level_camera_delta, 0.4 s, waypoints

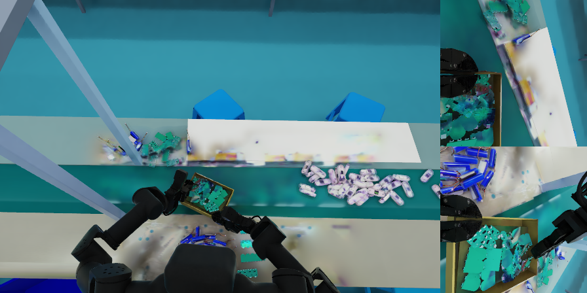R -13 1301 264, -66 68 32, 43 -1 90, 3. L -143 1304 432, 28 76 59, 91 0 -42, 3. Camera 1457, 1 90 44, 100 -1 0

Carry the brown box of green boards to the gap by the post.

R393503412499481500497 L368503389499481501497
